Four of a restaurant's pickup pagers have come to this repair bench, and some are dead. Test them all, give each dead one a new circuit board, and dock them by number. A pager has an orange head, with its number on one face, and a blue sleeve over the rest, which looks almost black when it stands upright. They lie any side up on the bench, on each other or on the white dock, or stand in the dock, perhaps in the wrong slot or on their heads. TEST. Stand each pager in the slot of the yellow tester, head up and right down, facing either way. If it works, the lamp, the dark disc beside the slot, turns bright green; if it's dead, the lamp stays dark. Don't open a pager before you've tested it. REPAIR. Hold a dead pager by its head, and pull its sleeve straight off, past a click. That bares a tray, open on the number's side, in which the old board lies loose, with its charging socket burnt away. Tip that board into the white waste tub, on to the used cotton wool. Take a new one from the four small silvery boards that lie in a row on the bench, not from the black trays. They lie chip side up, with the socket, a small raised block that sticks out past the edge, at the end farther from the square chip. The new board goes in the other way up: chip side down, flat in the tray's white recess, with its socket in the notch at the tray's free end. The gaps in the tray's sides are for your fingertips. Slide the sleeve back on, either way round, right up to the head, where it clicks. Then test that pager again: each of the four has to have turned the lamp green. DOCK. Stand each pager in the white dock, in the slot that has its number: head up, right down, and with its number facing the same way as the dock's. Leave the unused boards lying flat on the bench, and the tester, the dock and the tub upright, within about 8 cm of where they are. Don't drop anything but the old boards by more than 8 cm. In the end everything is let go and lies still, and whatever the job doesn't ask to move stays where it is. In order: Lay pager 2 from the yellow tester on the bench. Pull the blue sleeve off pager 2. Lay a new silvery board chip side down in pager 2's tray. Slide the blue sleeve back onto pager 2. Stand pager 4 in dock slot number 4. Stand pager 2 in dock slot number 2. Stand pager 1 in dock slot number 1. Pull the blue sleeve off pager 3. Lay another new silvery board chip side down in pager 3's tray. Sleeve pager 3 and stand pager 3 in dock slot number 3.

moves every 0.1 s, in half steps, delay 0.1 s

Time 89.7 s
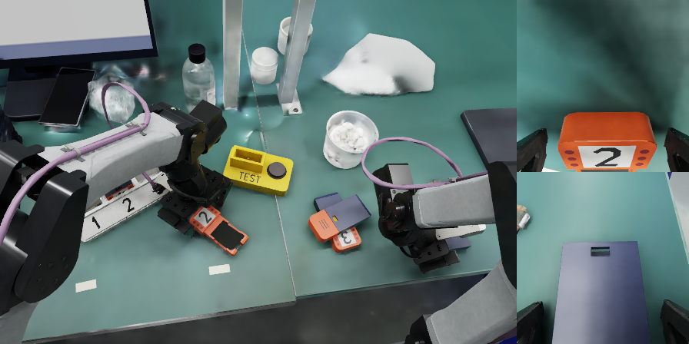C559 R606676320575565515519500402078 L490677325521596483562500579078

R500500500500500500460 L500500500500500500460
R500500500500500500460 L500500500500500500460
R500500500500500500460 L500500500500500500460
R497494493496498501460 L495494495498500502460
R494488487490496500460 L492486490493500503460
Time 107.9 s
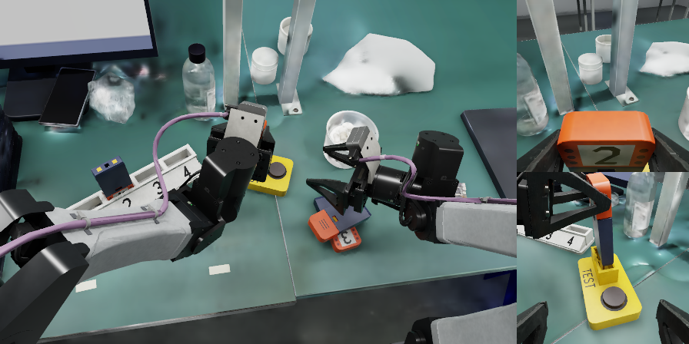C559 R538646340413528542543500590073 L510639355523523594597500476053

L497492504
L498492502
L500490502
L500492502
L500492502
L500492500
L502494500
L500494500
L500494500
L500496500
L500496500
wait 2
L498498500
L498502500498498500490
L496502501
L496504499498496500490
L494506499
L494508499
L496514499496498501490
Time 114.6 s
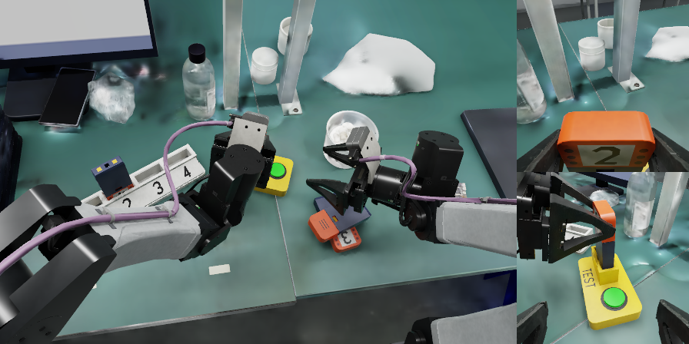C559 R538646340413528542543500590073 L510647356521527594597502478053

L504392499514502478490
L505402495509504475490
L497440475484506468490
L488478455459508460490
L473522428429502456490
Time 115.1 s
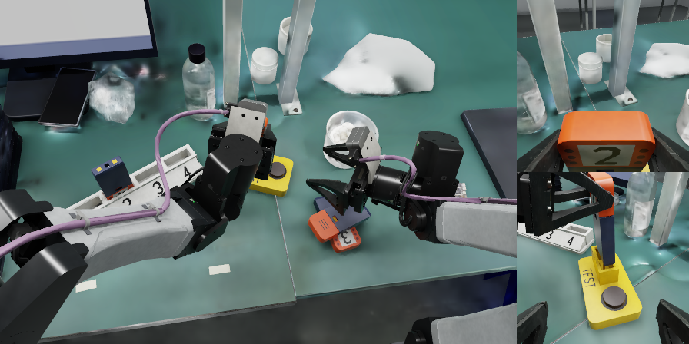C559 R538646340413528542543500590073 L510638355524526594597494477053

L460554411407498454490
L452566399395486454490
L447564392389478453490
L446562386385462452490
L449552383381452453490
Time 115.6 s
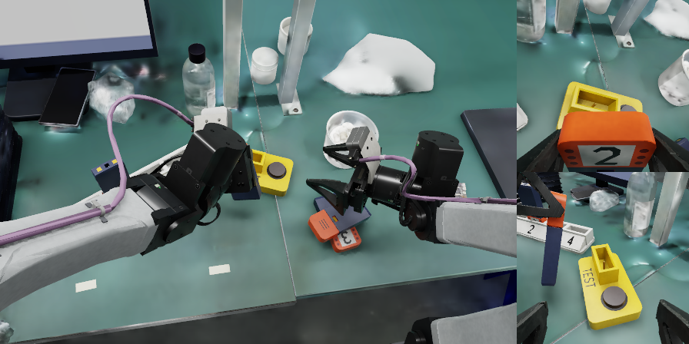C559 R538646340413528542543500590073 L502646341529562573592462495052

L454540388383438454490
L457528390384430458490
L459528395387420464490
L460536397385416470490
L464552402386412479490
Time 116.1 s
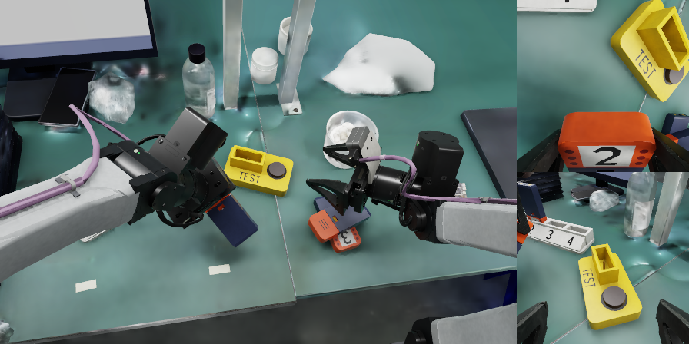C559 R538646340413528542543500590073 L493653326528589535571456555052

L465566402385410486490
L470572421406426491490
L477568441428442493490
L480558456456466496490
L479558459472484499490
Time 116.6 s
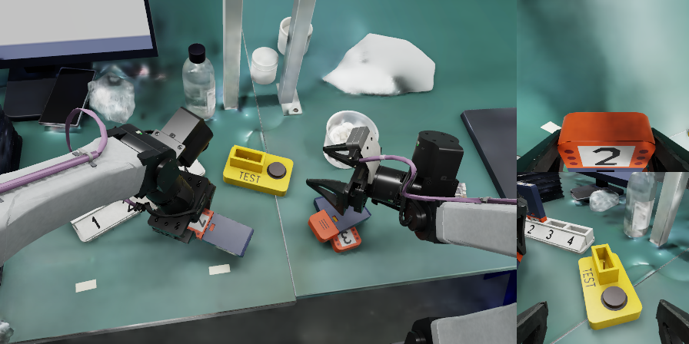C559 R538646340413528542543500590073 L487667319528596502534488593052

L483552458477492502490
L489544463480494500490
L493532470482494501490
L492526468480494500490
L492520466480494500490
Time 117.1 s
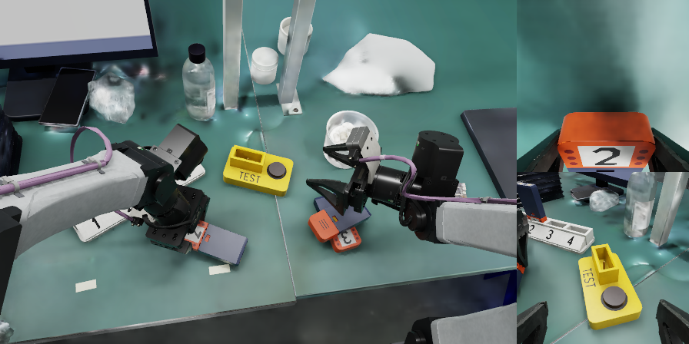C559 R538646340413528542543500590073 L486675317528596500532490594052

L489516463477496502490
L489512463477496502490
L491510464477496502490
L491510464479496502490
L491508464479496502490
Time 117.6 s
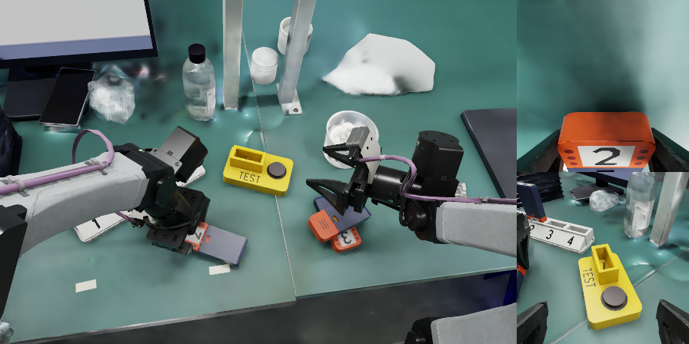C559 R538646340413528542543500590073 L486676317528596500532491594052

L488508465479496502490
L487506471483496503490
L490504478487496504490
L492502486491498502490
L496502491
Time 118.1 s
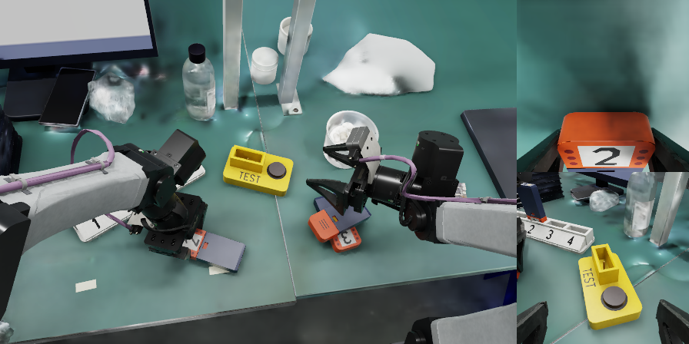C559 R538646340413528542543500590073 L485677313527596492530499595052

hold
hold
hold
hold
L502500502502500500523
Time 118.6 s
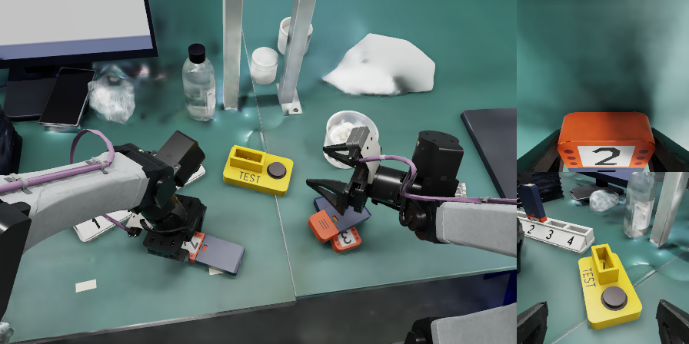C559 R538646340413528542543500590073 L484677312527596491530500595052

L502500500500500500523
L498494498500502500521
L497490495
L486468487498502502500
L477446481496502501500
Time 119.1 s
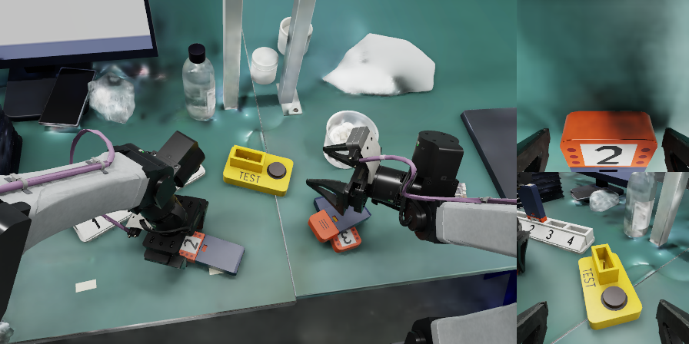C559 R538646340413528542543500590073 L484677311527596490530501595074

L466400473493500505500
L465358471493500505500
L467320480495498503500
L464304483495496503500
L464310497507520493500
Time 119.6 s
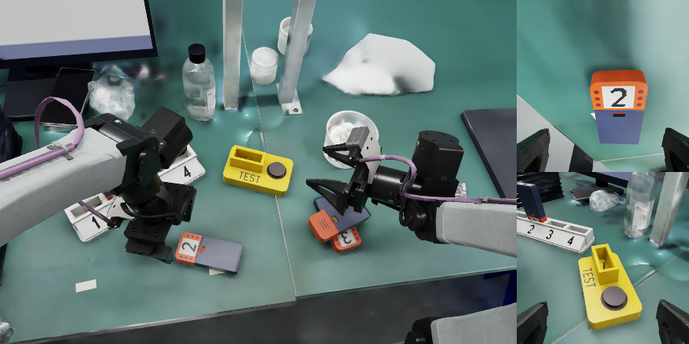C559 R538646340413528541543500590073 L479658310525596487527506596074

L462322505519544483500
L466348518545582476500
L471364527567610470500
L469386527580624472500
L468398529588626474500
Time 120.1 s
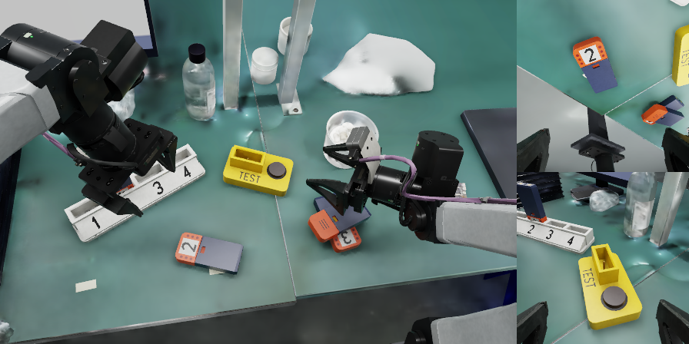C559 R538646340413528541543500590073 L473629317535594497556482581074

L464410530595624481500
L465416536602622487500
L466426540611620494500
L468438543616618499500
L468452543619614508500
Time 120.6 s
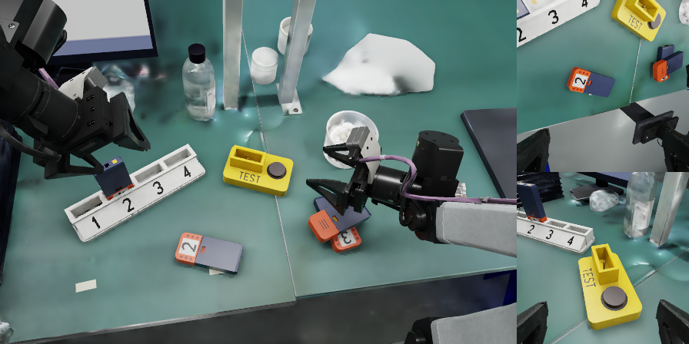C559 R538646340413528541543500590073 L464617322548587513586450513074

L467460545622612513500
L469468547627608520500
L468472549630606524500
L467486555627592528500
L464496560623578529500
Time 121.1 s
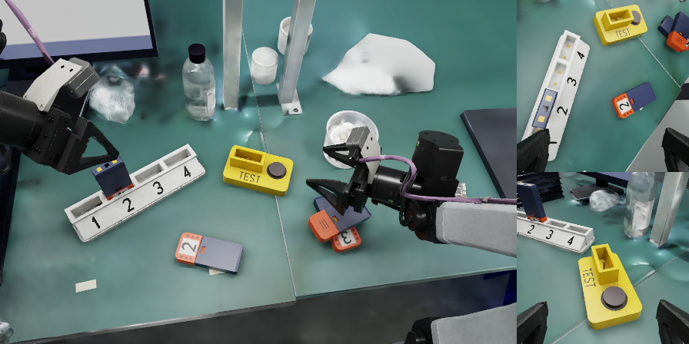C559 R538646340413528541543500590073 L454619326556578529573471438074

L460530564598548522500
L457556569575522514500
L464584560551506508500
L474604552538500503500
L489600526518500499500
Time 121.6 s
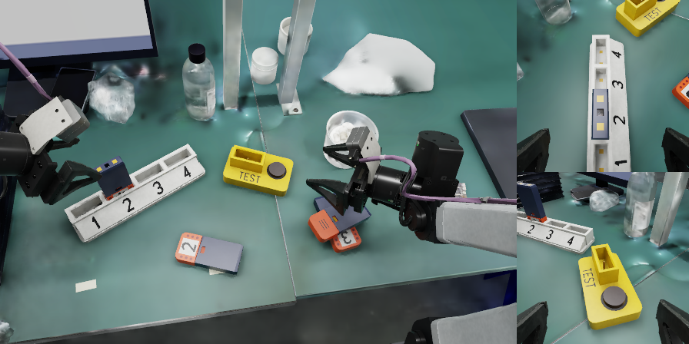C559 R538646340413528541543500590073 L444638331555571543560501420074

L497594506502502498500
L502540509506504499500
L503502517514504499500
L502482521518504499500
L503482519518504499500
